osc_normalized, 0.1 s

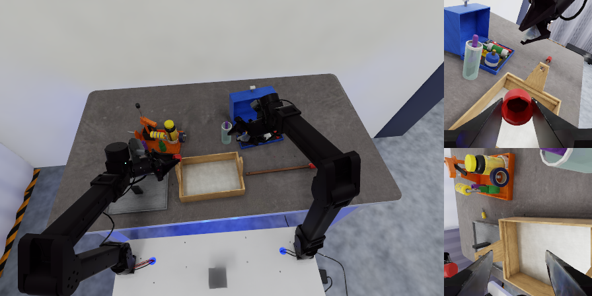R 374 -97 189, 19 73 -65, -4 -66 -75, 51. L 289 117 199, 36 -90 -26, -84 -43 32, 27. Camera -127 -16 881, 55 -4 -83, -8 -100 -1

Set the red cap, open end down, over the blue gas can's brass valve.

[-0.024, 0.024, 0.029, 0.065, 0.026, -0.007, -0.14, 0.021, -0.065, 0.033, -0.059, -0.031, -0.009, 1.00]
